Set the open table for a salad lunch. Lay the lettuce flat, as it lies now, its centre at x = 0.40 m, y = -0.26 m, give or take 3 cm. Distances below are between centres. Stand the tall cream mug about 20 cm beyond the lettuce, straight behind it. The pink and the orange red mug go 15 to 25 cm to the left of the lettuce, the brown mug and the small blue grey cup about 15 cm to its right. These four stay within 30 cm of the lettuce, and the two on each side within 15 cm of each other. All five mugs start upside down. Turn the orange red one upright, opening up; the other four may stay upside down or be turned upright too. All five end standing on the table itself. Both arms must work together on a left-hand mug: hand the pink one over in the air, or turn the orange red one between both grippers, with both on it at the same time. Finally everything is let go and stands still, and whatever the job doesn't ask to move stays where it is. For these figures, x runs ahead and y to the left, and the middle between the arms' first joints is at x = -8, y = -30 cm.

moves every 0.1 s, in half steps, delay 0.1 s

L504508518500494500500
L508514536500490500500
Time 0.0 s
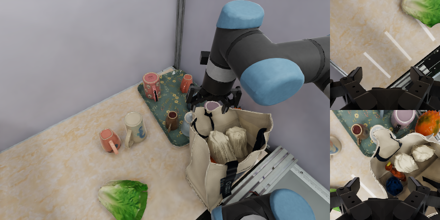C554 R533618330499600500600501493085 L414621240501600499599499489085

L519530576500478500500
L530544611500468500500
L538558644500458500500
L544568669500452500500
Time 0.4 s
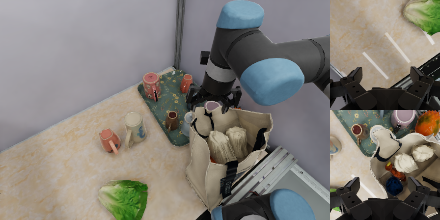C554 R533618330499600500600501493085 L415624248501600499600499497085

L548576684500446500500
L552580692499444502500
L552582695499444502500
L554582696499442502500
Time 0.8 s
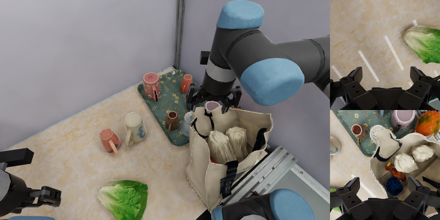C554 R533618330499600500600501493085 L421632269501600499598499518085

L553582698500442503500
L553582698502442501500
L553582698502442501500
L551584697500444500500
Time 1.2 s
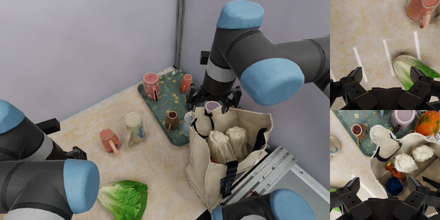C554 R533618330499600500600501493085 L427641293501600500591500541085

L551584697500444500500
L551584697499444502500
L550584688499444502500
L547586679499444502500
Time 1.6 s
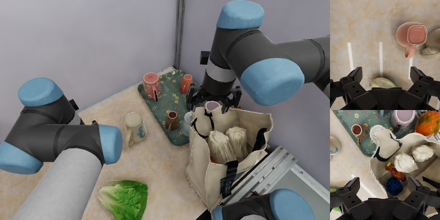C554 R533618330499600500600501493085 L432650316501600500579499562085

L538586637499458502500
L526584599500472500500
L516566559500484500500
L509546532500492500500
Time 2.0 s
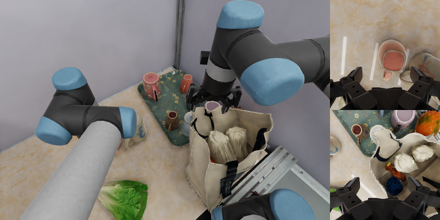C554 R533618330499600500600501493085 L437660334500600500566500575085

L507528515
L505516506
L503510502
L502506501
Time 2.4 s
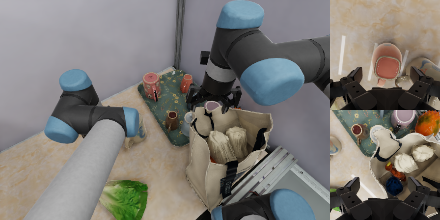C554 R533618330499600500600501493085 L438664337500600500564500577085

L502504501
L500504500
hold
hold
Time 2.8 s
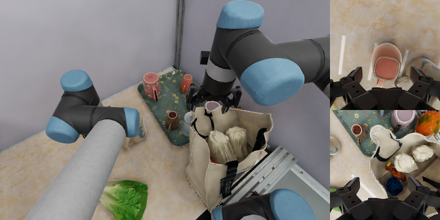C554 R533618330499600500600501493085 L438664337500600500564500577085

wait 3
L503506500500502500500
L504514498500504500500
L506520499
L506528499
L504532498
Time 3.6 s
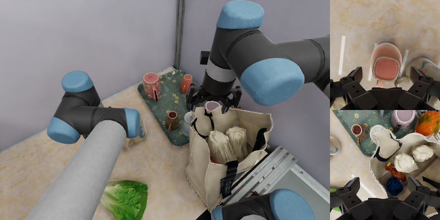C554 R533618330499600500600501493085 L438666337500600500565500576085

L502534497
L501536498
L501536498
L501536498
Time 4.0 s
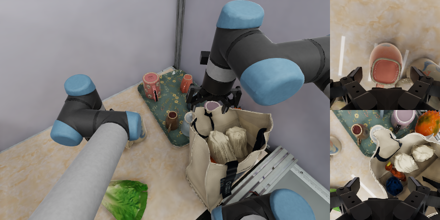C554 R533618330499600500600501493085 L439669337500600500565500576085

L500536497
L500536497
L500536497
L500536497
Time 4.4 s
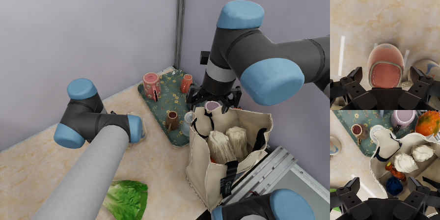C554 R533618330499600500600501493085 L439673338500600500565500576085

L500538497
L500532497
L500518497500502500460
L500502497500502500460
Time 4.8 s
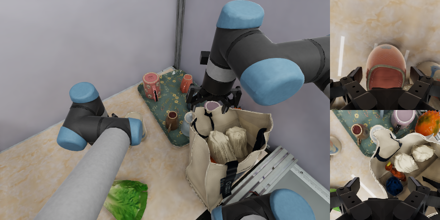C554 R533618330499600500600501493085 L439677338500600500565500576085

L500496497499502502460
L500496497
L500496497499500502460
L500496497500500500460
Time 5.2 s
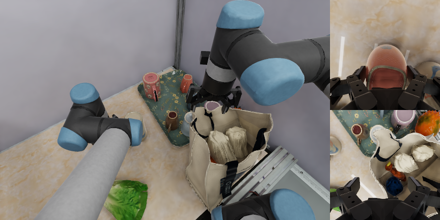C554 R533618330499600500600501493085 L439677337500600500566500575071

L500496497500500500460
L500496497
L501496498
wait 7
L498482496
L496462495
L482442460
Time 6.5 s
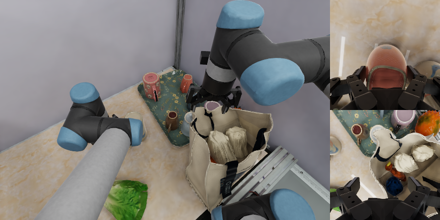C554 R533618330499600500600501493085 L439676337500600500566500575071

L466426428
L447436384
L430454349
L419472323
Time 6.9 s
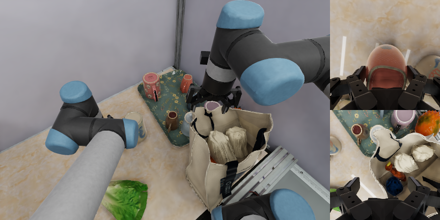C554 R533618330499600500600501493085 L436669330500600500566500575071

L413484312
L409490304
L408494301
L410496299
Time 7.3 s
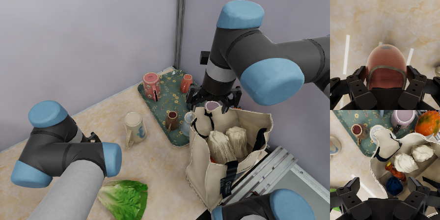C554 R533618330499600500600501493085 L426666308500600500566500575071

L410496299
L414510307
L418526315
L437548359
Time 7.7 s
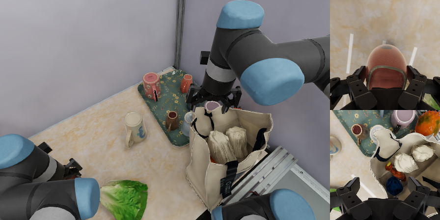C554 R533618330499600500600501493085 L415666284500600500566500575071

L456566401
L474566441
L485562469
L492546484
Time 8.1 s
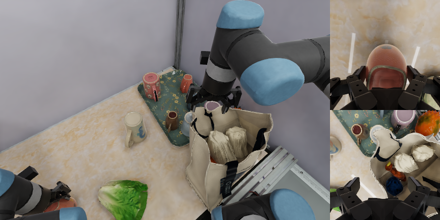C554 R533618330499600500600501493085 L409672270500600500566500575071

L496532492
L498520496
L498512499
L498508499
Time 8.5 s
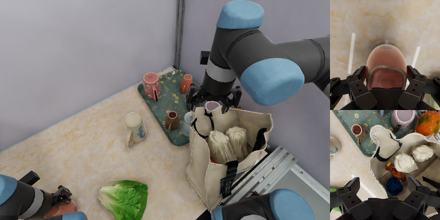C554 R533618330499600500600501493085 L408676269500600500566500575071

L498504499
hold
hold
hold
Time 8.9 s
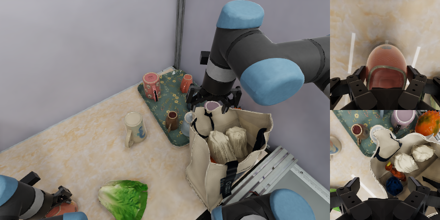C554 R533618330499600500600501493085 L408677269500600500566500575071

hold
R500510520501502498493 L500498500500500500514
R499518539503506500493 L500498500500500500514
R497538585507512498493 L500498500500500500514
R496558624510516497490 L499496502500500500514
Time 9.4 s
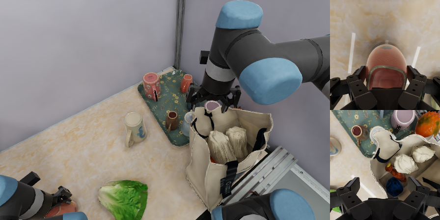C554 R533618332499600500600501492082 L408677269500600500566500575072

R496574661512522497500 L499478502500500500511
R495586685514524495500 L500458503
R494594700516526495500 L500430503
R496596708516528495500 L500408503
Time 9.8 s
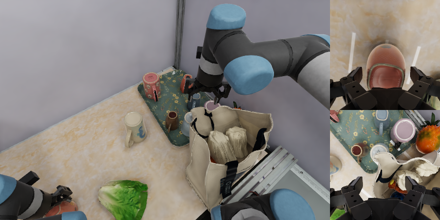C554 R532626349501600505599500484075 L408675269500600500566500575085

R495598712518528493500 L518386506
R497598714518528493500 L536370509
R495598715518528493500 L583396522504488505460
R495598715516528495500 L625426533504474511460
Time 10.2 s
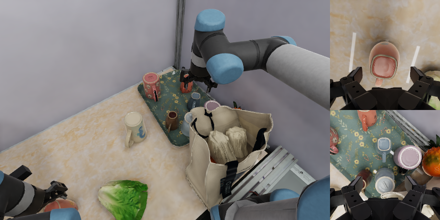C554 R532638373504599511596499473075 L410663269500600500566500575085

R495598715518528496500 L661464541507466515460
R495598715518528496500 L683494548507462518490
R495598710518528496500 L695512549507460518464
R496598704518528493500 L701522551507460518479
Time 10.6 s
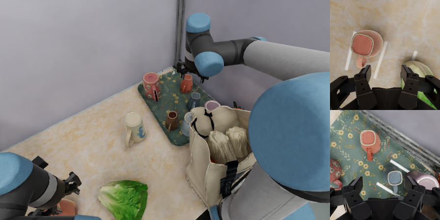C554 R531649398508598517593499462075 L427656274495600501556502583050

R497596659514522495500 L704526551509460519489
R498592618510516497500 L705528552509460519489
R498570573506510499500 L706530550509460519500
R499546542503506500500 L708530552510460517500
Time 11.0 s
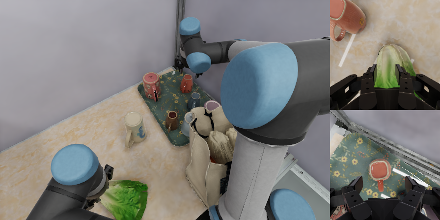C554 R530661418512597522589500454075 L451659280487599503541503591034

R499526524 L699532550510460517500
R502514514 L690534548510462517500
R501506508 L646546538505470514500
R502504507 L603556529503480510500
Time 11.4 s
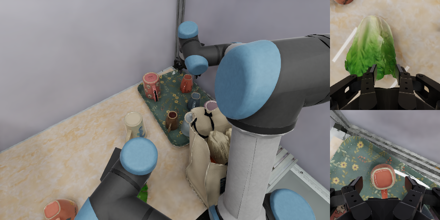C554 R530665422512597522588500452075 L474662286480598503526502597034

R501502506 L561548518502488507500
R502500504 L533536509502494504500
L518522506
L509512504
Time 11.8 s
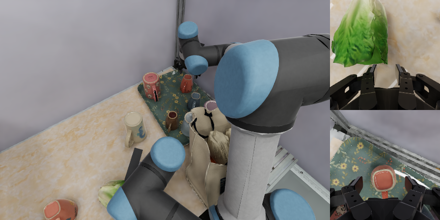C554 R530665422512597522588500452075 L484668289476597503519502598034

L503506502
L502504501
hold
hold
